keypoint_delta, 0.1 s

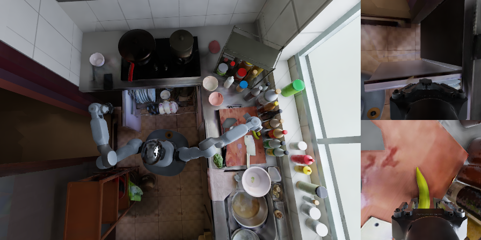R 611 1316 201, 42 90 10, 71 -39 58, 36. L -599 1311 353, -2 95 31, -5 -31 95, 0. Camera 1366, -1 98 18, 100 1 0

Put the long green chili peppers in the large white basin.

R501500500502499503494504496 L500500500500500500500500500
